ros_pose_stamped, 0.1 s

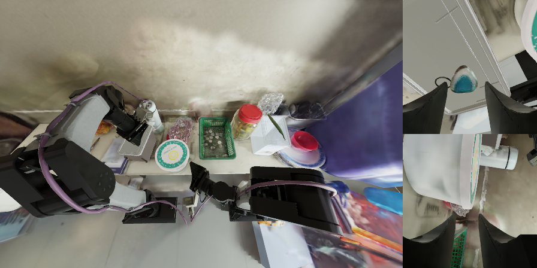R 161 52 101, 54 83 -16, 8 13 99, 29. L 270 320 159, 12 -10 -99, -56 -83 1, 47. Camera 0 14 626, 55 -1 -84, -2 -100 1
right_pose: {position: {x: 0.1607, y: 0.0517, z: 0.1012}, orientation: {x: 0.216, y: 0.730, z: 0.622, w: 0.187}}
right_gripper: {position: 0.0287}
left_pose: {position: {x: 0.2700, y: 0.3205, z: 0.1593}, orientation: {x: 0.953, y: -0.293, z: 0.071, w: 0.028}}
left_gripper: {position: 0.0471}

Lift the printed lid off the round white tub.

right_pose: {position: {x: 0.1637, y: 0.0602, z: 0.1006}, orientation: {x: 0.217, y: 0.729, z: 0.622, w: 0.188}}
right_gripper: {position: 0.0282}
left_pose: {position: {x: 0.2716, y: 0.3209, z: 0.1701}, orientation: {x: 0.953, y: -0.293, z: 0.073, w: 0.025}}
left_gripper: {position: 0.0473}
